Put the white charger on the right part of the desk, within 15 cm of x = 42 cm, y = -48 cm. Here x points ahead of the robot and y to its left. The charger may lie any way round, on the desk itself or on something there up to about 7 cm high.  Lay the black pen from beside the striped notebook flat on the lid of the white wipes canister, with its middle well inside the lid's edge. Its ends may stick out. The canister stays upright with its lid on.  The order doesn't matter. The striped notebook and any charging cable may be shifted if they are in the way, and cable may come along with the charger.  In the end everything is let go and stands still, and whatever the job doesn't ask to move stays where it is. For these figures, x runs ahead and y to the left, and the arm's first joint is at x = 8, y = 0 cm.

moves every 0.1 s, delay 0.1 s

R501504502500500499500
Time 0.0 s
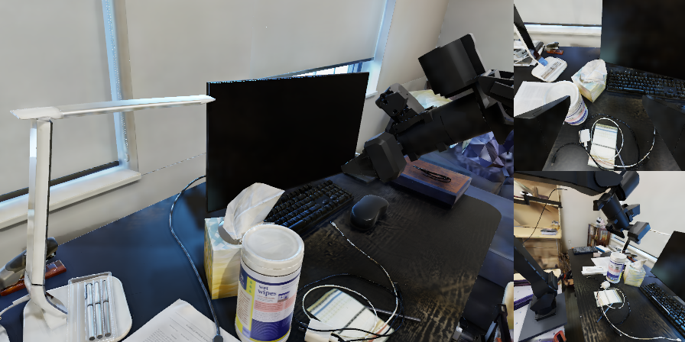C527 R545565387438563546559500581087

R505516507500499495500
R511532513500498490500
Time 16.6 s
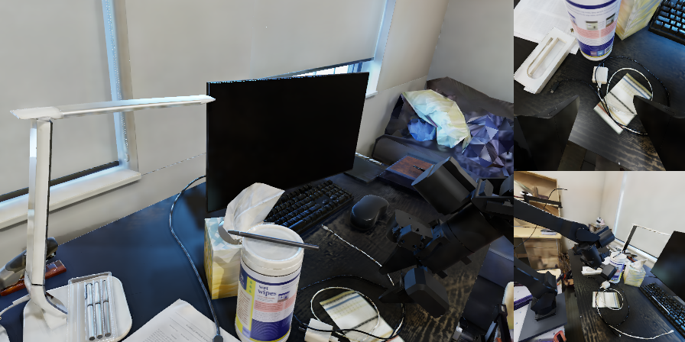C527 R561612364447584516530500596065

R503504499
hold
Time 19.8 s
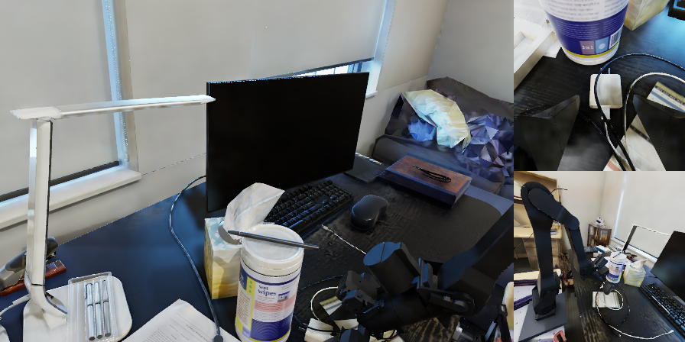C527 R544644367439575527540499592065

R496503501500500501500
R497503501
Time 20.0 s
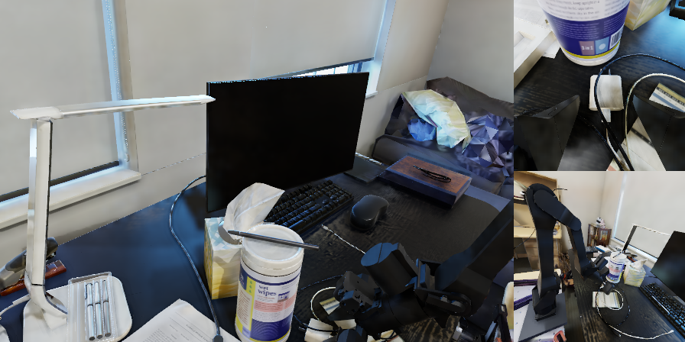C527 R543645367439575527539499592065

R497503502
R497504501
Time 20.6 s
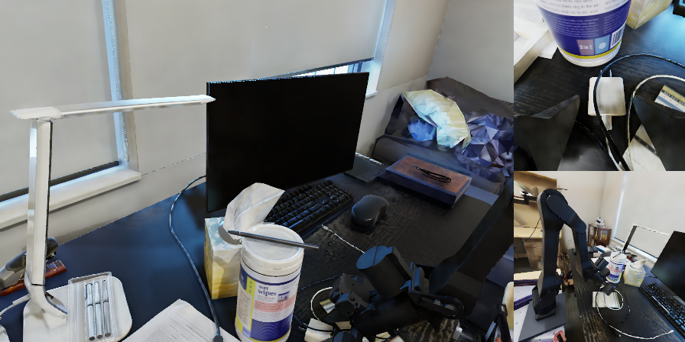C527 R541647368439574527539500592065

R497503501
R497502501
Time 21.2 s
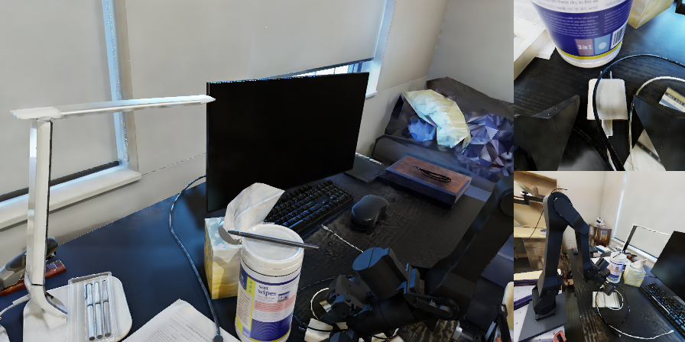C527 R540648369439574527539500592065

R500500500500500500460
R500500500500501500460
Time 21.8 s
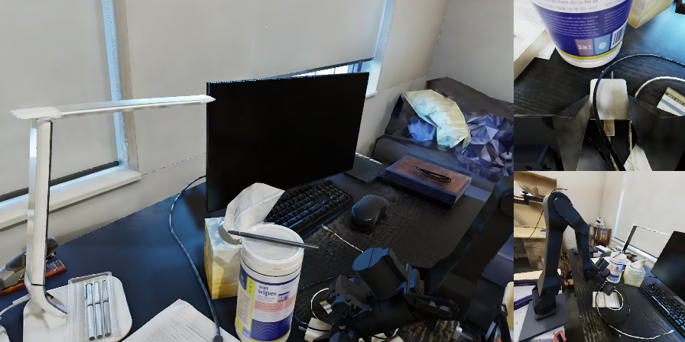C527 R540648369439574527540500592038

R501494499
R503488499
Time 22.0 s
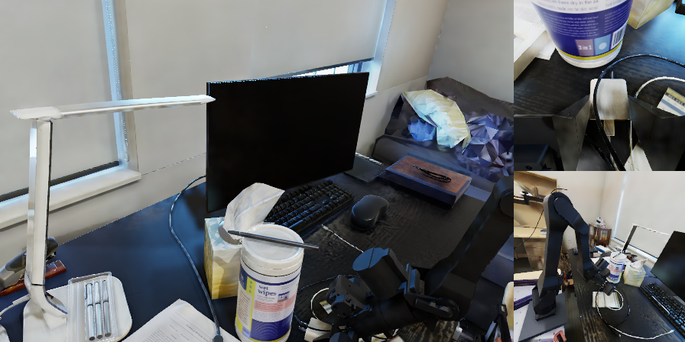C527 R540647369438574527540500592038

R504487499
R505487498
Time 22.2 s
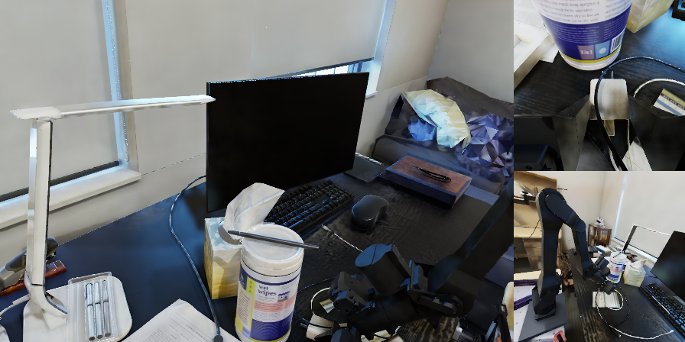C527 R541645368438574527540500592038

R506488497
R507488497
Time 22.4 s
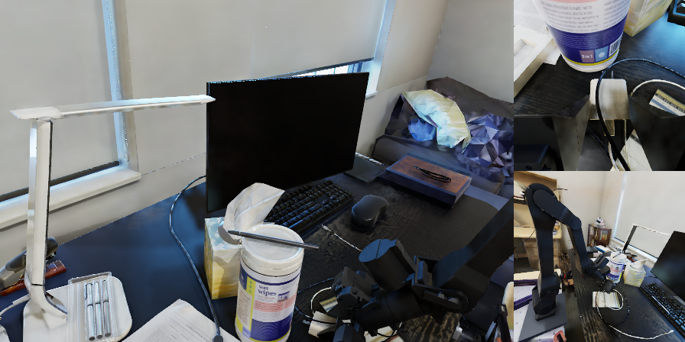C527 R542642368438574527540500592038

R508488497
R508488496
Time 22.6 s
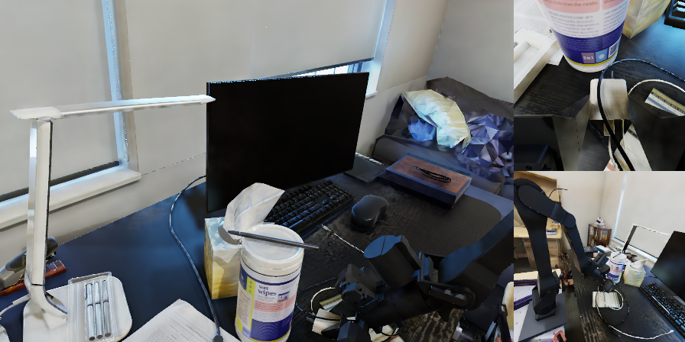C527 R543640367438574527540500592038

R504492498
R501497499
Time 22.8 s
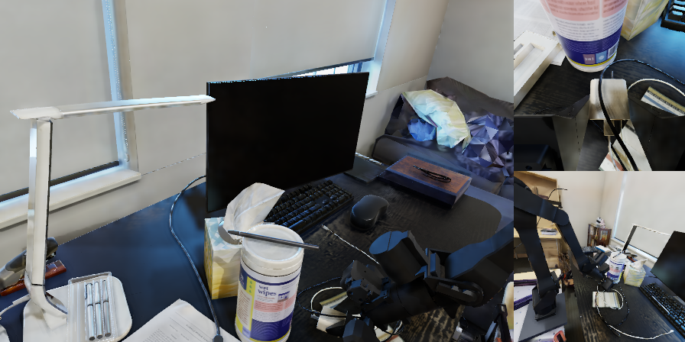C527 R544638367438574527540500592038

hold
hold
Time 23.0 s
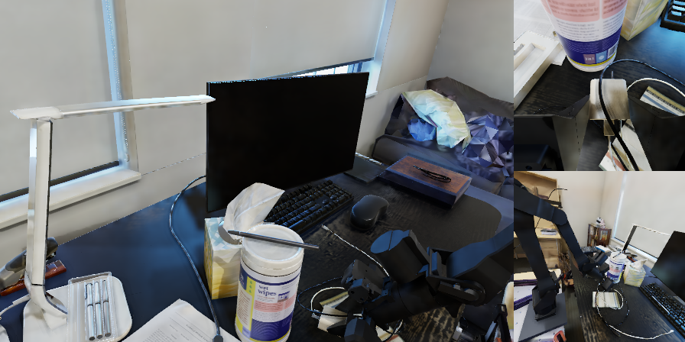C527 R545637367438574527540500592038

hold
R500500504500502500490
R500498516500506500490
R501498533500512499490
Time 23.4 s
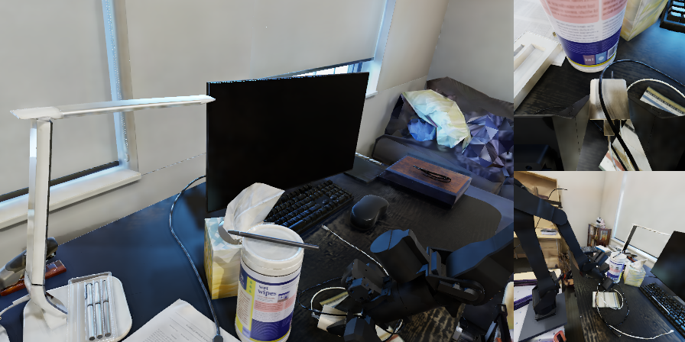C527 R544637368438574528541500591038

R504497550500518499490
R510497564500524500490
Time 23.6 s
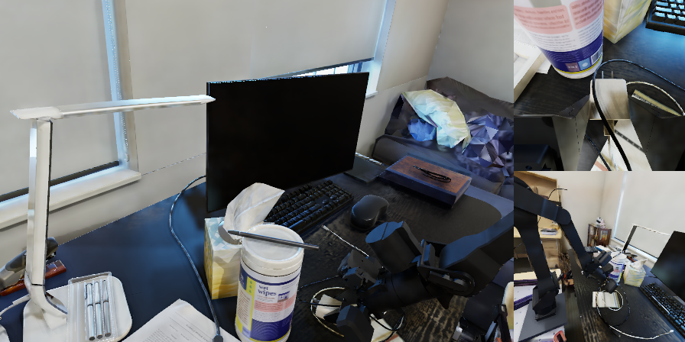C527 R545636376442574533549500587038

R519498576500528500490
R529498585500531500490
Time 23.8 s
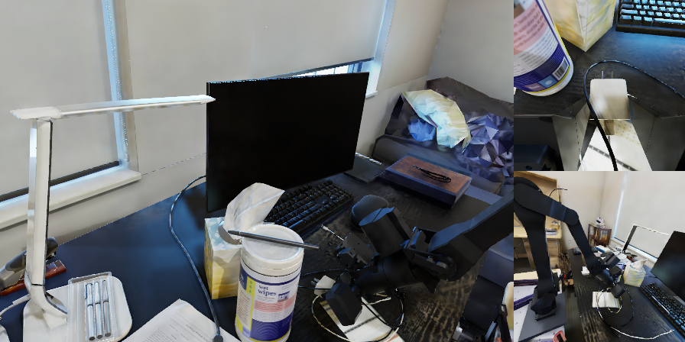C527 R547636389449574543564500577038

R543500590500533499490
R556502590499535500490
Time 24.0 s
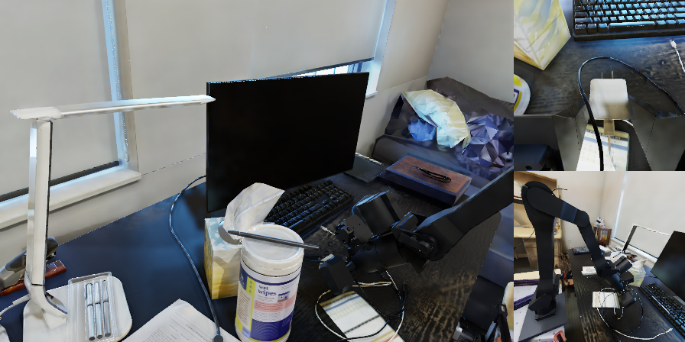C527 R554636407460574554579499561038

R569503588500536500490
R580505581500535500490
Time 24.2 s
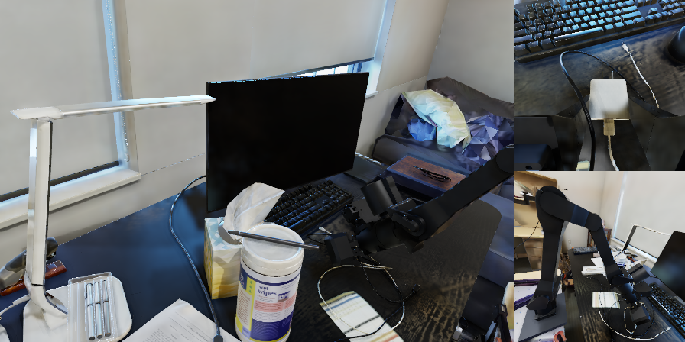C527 R566637425474575562592499539038

R588507570500534500490
R591507558500532500490
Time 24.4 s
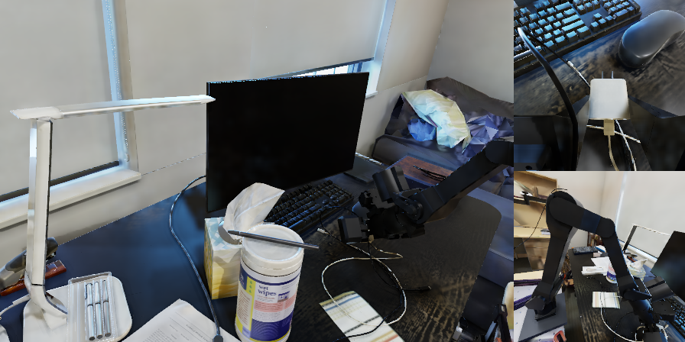C527 R578637437486574565598499522038

R590508546500529500490
R584508534500526500490
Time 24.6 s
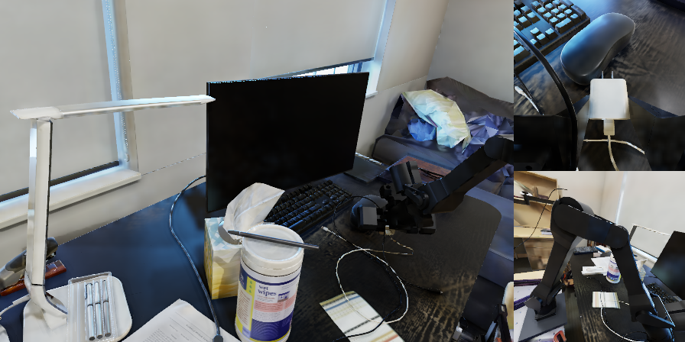C527 R601639452505574567600499494038

R572508523500521500490
R554505514501516500490
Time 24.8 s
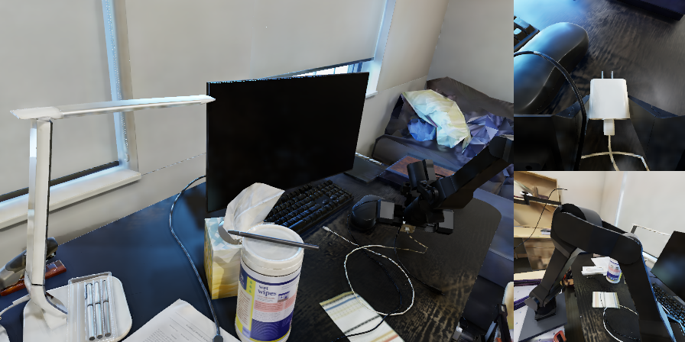C527 R617641458517574565597499476038

R532504507500509500490
R512502502500503500490
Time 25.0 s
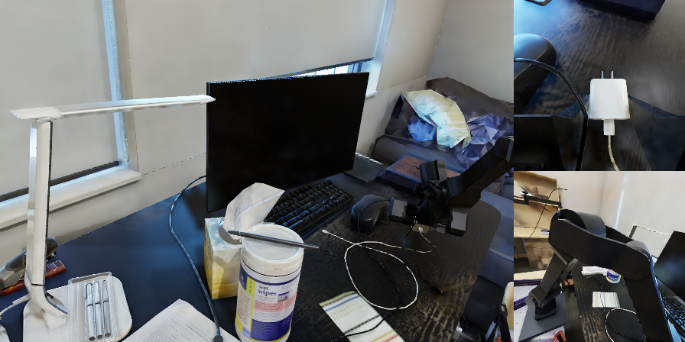C527 R627642460523574563594499467038

R502501501
hold
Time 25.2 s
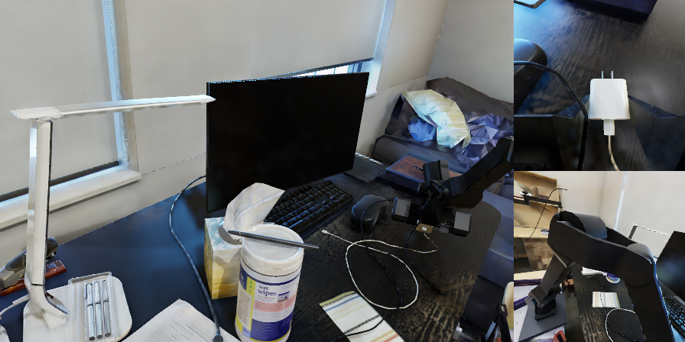C527 R629642461524574563594499465038

hold
hold
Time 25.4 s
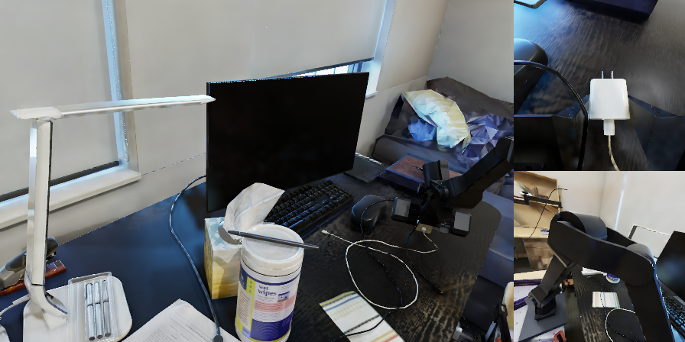C527 R629643461524574563594499466038

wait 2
R500503499
R499505500
R500506500
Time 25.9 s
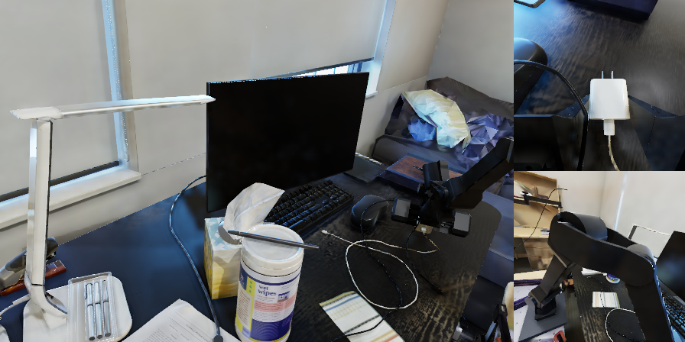C527 R629643461524574563594499466038

R500506500
R500505500
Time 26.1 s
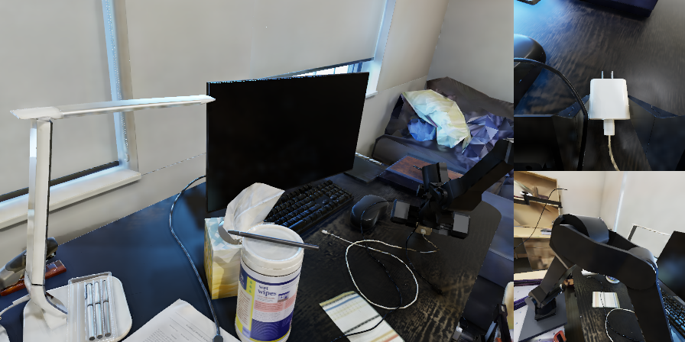C527 R629644461524574563594499466038

R500505499
R500505499
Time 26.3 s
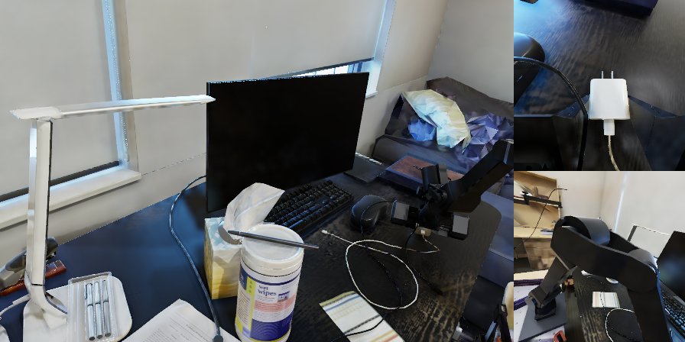C527 R629645461524574563594499466038

R500505500
R500505499
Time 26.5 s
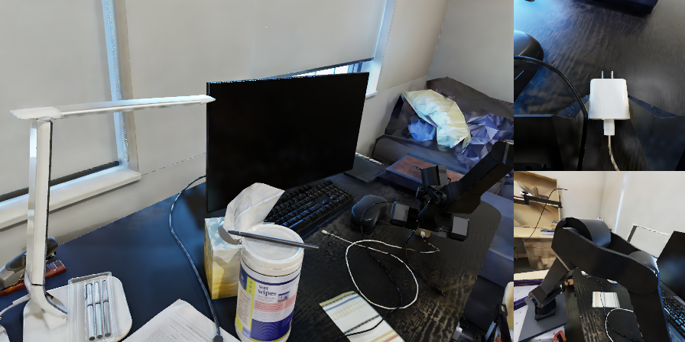C527 R629646460524574563594499466038

R500505499
R500505500
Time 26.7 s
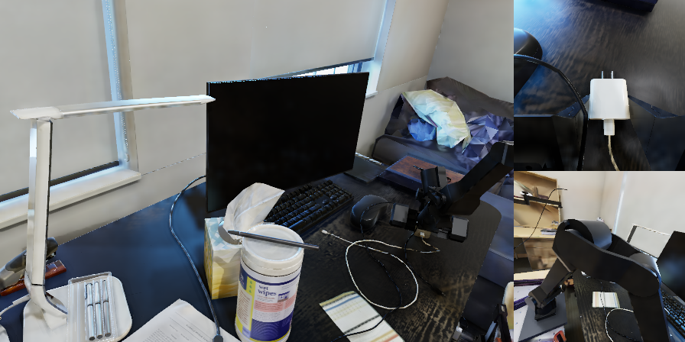C527 R629647460524574563594499466038

R500506500
R500505500
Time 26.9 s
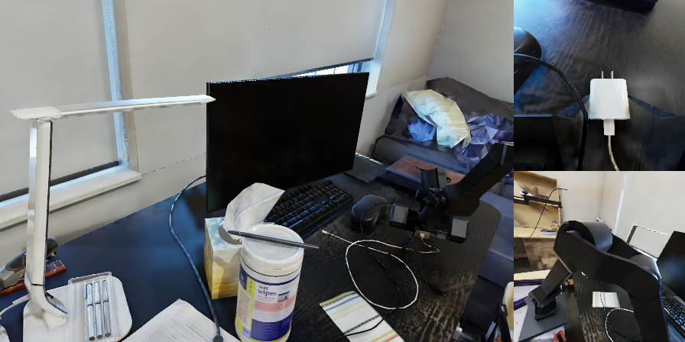C527 R629648461524574563594499466038

R500505499
R500505498
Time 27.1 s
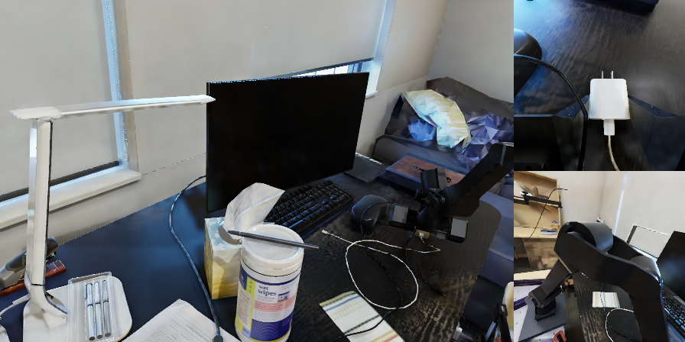C527 R629648461524573564594499466038

R500505497
R500504497
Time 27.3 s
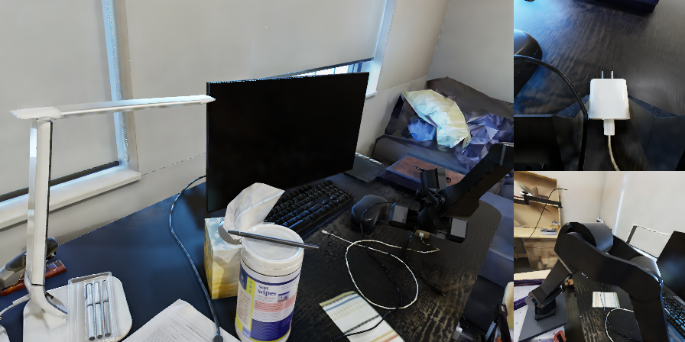C527 R629647461524573564594499466038

R500504497
R500504498
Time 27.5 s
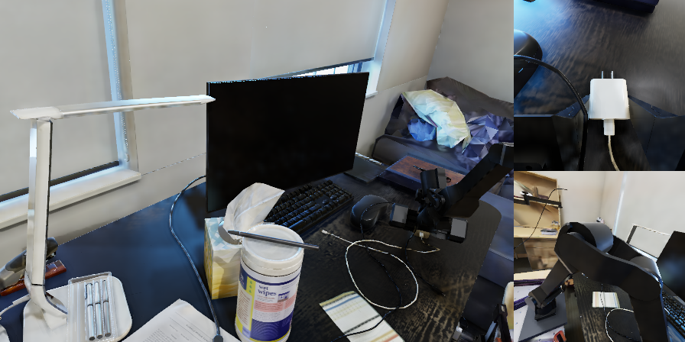C527 R629648461524573564594500466038

R500504498
R500503498
R500503498
R500503498
R500503498
R500503498
R500503498
R500503498
R500503498
R500503498
R500503498499501500532
R500503498499500500532
R500502499499500500531
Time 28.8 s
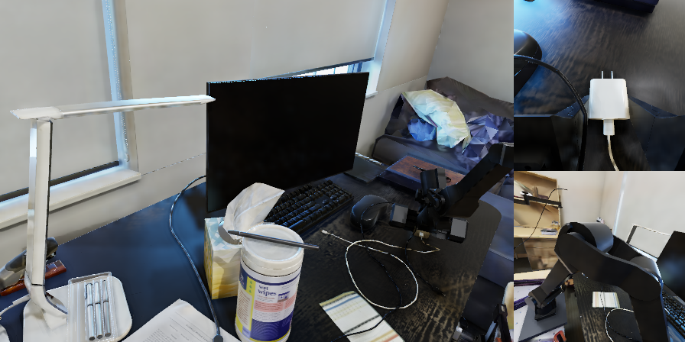C527 R629648461525573563594499465049

R499500500500500500510
R496494497
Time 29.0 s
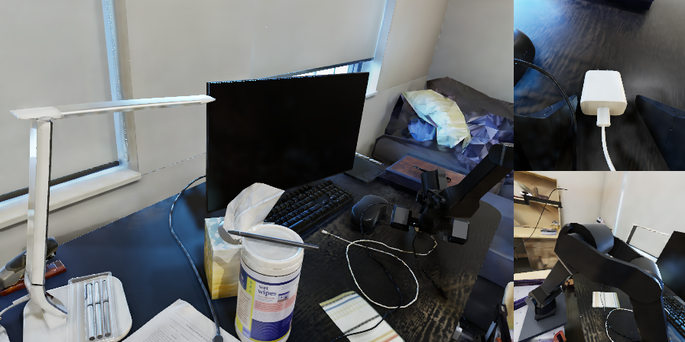C527 R630648461525574563593498464070

R497490493
R498486493
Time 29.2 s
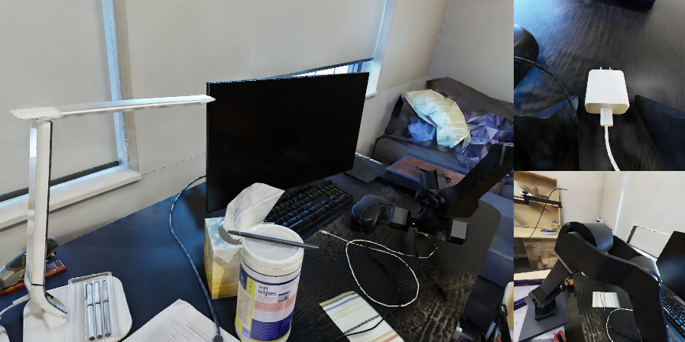C527 R629648460525574563594498465069

R499484495
R500486496
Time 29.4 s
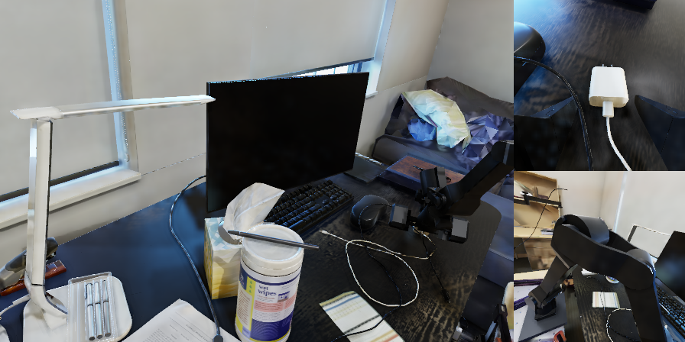C527 R627646458524575562594498466069

R500486497
R500484498
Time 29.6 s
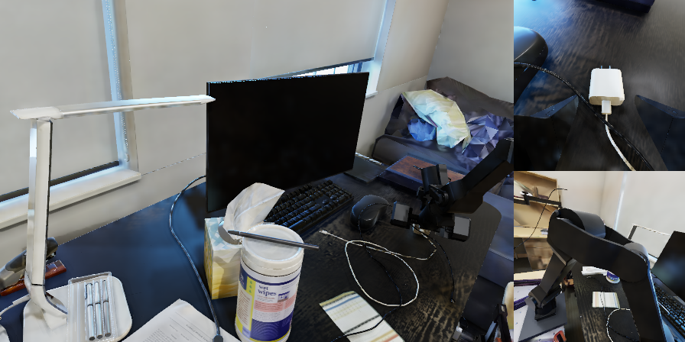C527 R627644457524575562594498466069

R500482498
R500482498
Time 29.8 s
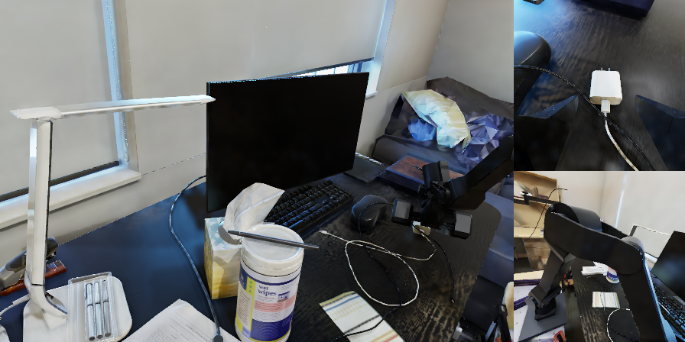C527 R627641456524575562594498466069

R500482497
R500482497
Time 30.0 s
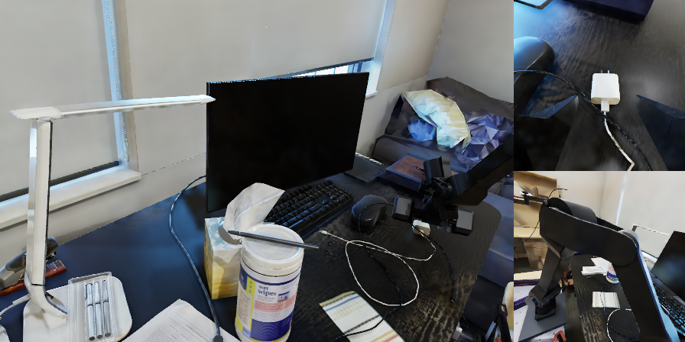C527 R627638456524575562594498466069

R500482498
R500488500
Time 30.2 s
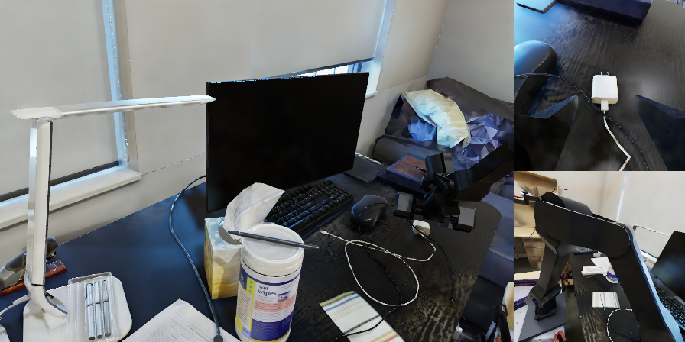C527 R626635455524575562594498466069

R501493501
R501496501
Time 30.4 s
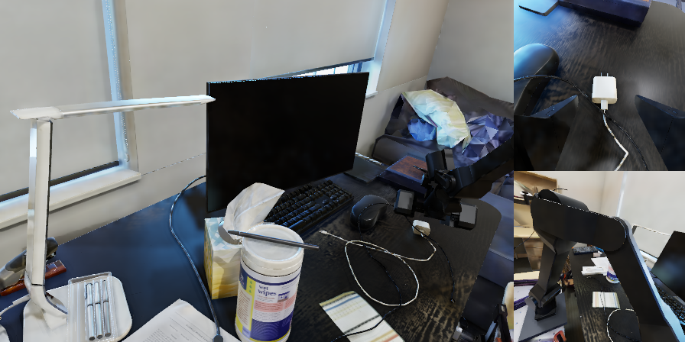C527 R626634455524575562594498466069

R501496501
R501497501
R502497501
R501498501
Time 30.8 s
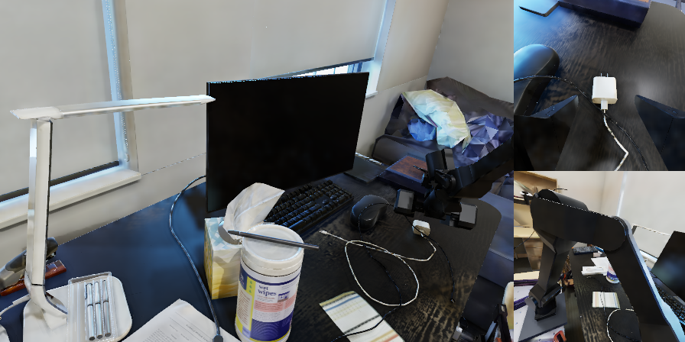C527 R626633455524574562594498466069

R501498501
hold
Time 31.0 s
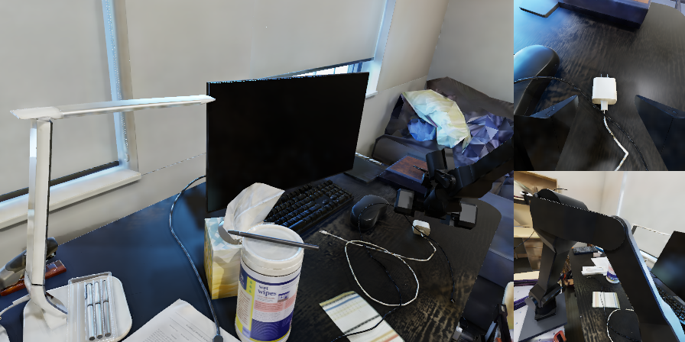C527 R626633455524574563594498466069

hold
hold
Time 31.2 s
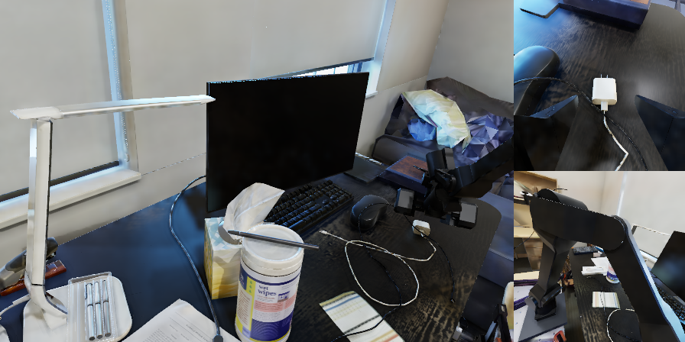C527 R626633455524574563594498466069

hold
hold
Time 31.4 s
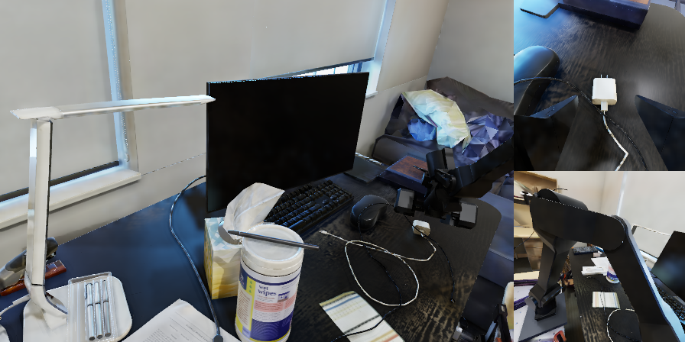C527 R626633455524574563594498466069

hold
hold
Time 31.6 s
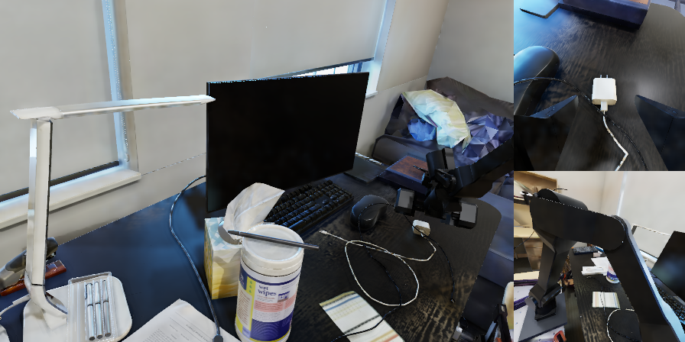C527 R626633455524574563594498466069

hold
hold
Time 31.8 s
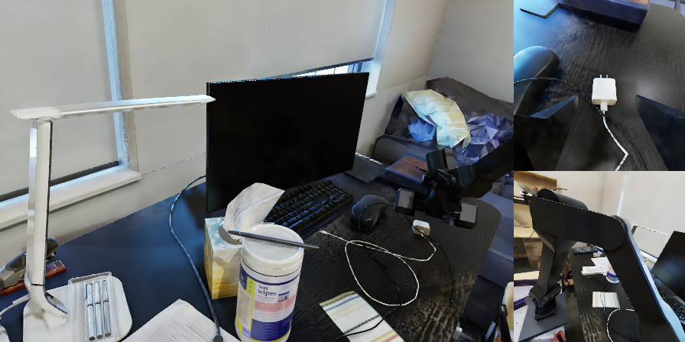C527 R627633455524574563594498466069

hold
hold
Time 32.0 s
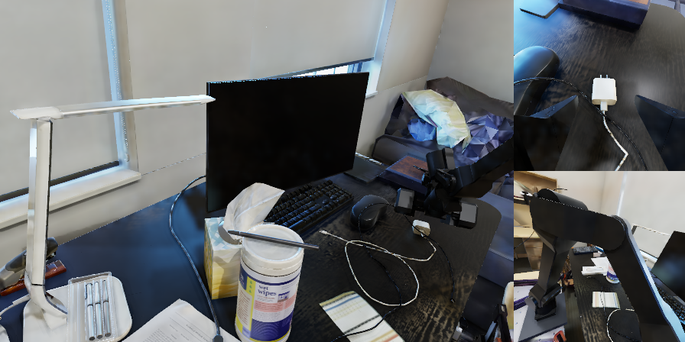C527 R627633455524574563594498466069

hold
hold
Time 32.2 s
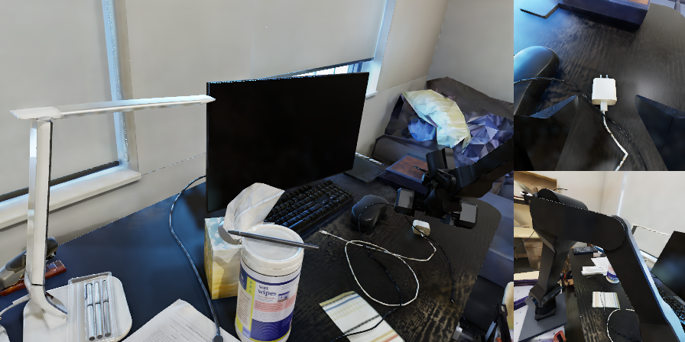C527 R627633455524574563594498466069

done
